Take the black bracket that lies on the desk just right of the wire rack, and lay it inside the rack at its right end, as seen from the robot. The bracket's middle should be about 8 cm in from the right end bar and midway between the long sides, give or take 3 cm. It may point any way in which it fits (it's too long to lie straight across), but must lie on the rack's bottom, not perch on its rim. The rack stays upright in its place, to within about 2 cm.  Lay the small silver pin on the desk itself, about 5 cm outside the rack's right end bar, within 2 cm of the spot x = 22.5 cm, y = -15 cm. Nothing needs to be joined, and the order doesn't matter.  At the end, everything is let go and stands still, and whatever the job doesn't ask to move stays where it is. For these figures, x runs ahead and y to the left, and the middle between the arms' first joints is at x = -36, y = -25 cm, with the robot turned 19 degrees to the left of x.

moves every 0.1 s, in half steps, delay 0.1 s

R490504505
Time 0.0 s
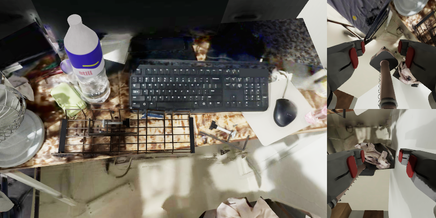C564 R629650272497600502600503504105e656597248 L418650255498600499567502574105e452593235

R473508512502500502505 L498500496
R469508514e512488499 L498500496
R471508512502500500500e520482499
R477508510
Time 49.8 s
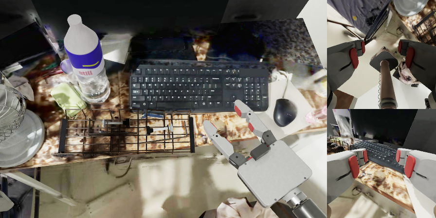C564 R554678330451521584584487553090e653643208 L418650255497600499567502574106e452593235

hold
R500500500500500500508
hold
hold
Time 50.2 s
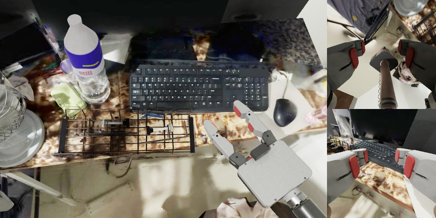C564 R554678330451521584584487553085e653643208 L418650255497600499567502574106e452593235

R500500500500500500508
hold
hold
R500500500500500500508
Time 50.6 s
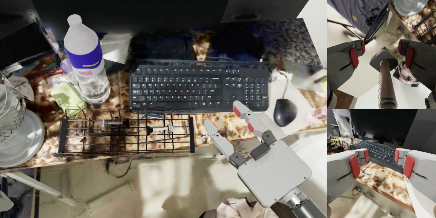C564 R554678330451521584584487553093e653643208 L418650255497600499567502574106e452593235

hold
hold
R500500500500500500506
hold
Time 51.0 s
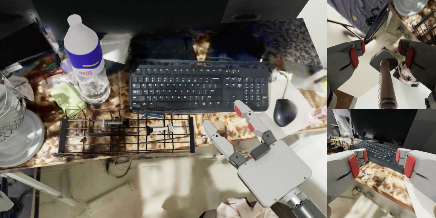C564 R554678330451521584584487553087e653643208 L418650255497600499567502574106e452593235

hold
hold
hold
hold
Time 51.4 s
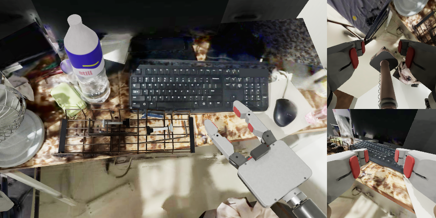C564 R554678330451521584584487553093e653643208 L418650255497600499567502574106e452593235

hold
hold
R500500500500500500506
hold
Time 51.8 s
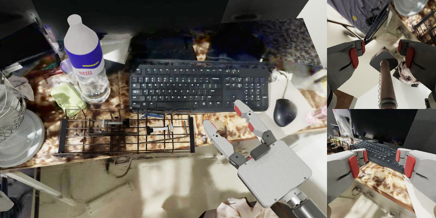C564 R554678330451521584584487553091e653643208 L418650255497600499567502574106e452593235

hold
R500500500500500500507
hold
R500500500500500500518
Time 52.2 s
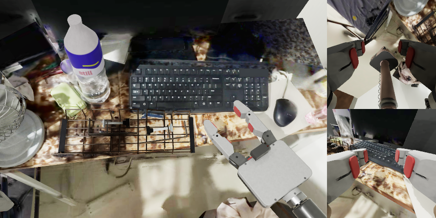C564 R554678330451521584584487553087e653643208 L418650255497600499567502574106e452593235

R500500500500500500525
R500500500500500500506
hold
hold
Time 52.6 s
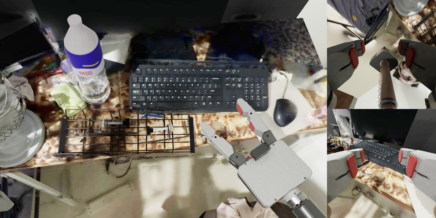C564 R554678330451521584584487553106e653643208 L418650255497600499567502574106e452593235

hold
hold
hold
hold
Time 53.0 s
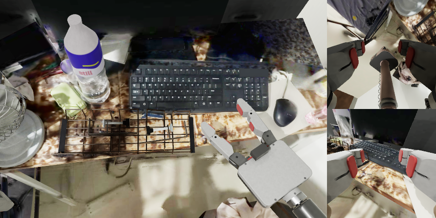C564 R554678330451521584584487553106e653643208 L418650255497600499567502574106e452593235

hold
hold
hold
hold
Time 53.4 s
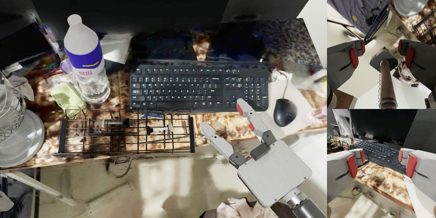C564 R554678330451521584584487553106e653643208 L418650255497600499567502574106e452593235

hold
hold
hold
hold
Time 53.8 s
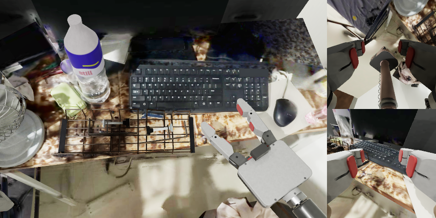C564 R554678330451521584584487553106e653643208 L418650255497600499567502574106e452593235

done
